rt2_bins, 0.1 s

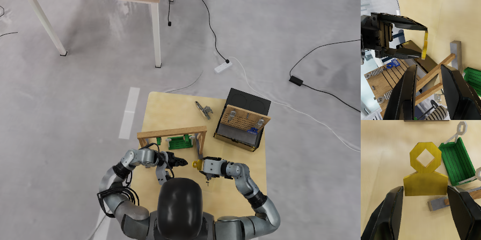R 239 -75 131, 22 73 -65, 97 -9 23, 43. L 230 7 179, 8 -77 -63, 12 64 -76, 25. Camera 9 22 1073, 42 1 -91, 7 -100 2

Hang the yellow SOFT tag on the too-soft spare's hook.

0 129 129 128 128 128 128 255 128 128 128 129 126 127 182
